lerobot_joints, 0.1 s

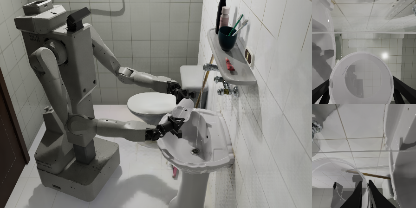R joints -35 -17 31 61 -120 -38 5, 798 -22 270, 58 81 4, -1 6 -100, 10. L joints 28 19 -19 -74 120 38 -7, 780 91 314, 65 -76 1, 0 2 100, 86. Torso joints -380. Camera 1199 -1404 1368, -32 76 -56, 92 38 0
{"right_j1.pos": -34.8, "right_j2.pos": -17.3, "right_j3.pos": 31.3, "right_j4.pos": 61.3, "right_j5.pos": -120.0, "right_j6.pos": -37.7, "right_j7.pos": 5.3, "right_grip.pos": 11, "left_j1.pos": 27.7, "left_j2.pos": 18.9, "left_j3.pos": -18.8, "left_j4.pos": -74.2, "left_j5.pos": 120.1, "left_j6.pos": 37.5, "left_j7.pos": -7.1, "left_grip.pos": 96, "t1.pos": -380.0}

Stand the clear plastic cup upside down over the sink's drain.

{"right_j1.pos": -34.8, "right_j2.pos": -17.3, "right_j3.pos": 31.3, "right_j4.pos": 61.3, "right_j5.pos": -120.0, "right_j6.pos": -37.7, "right_j7.pos": 5.3, "right_grip.pos": 6, "left_j1.pos": 27.7, "left_j2.pos": 18.9, "left_j3.pos": -18.8, "left_j4.pos": -74.2, "left_j5.pos": 120.1, "left_j6.pos": 37.5, "left_j7.pos": -7.1, "left_grip.pos": 88, "t1.pos": -380.0}
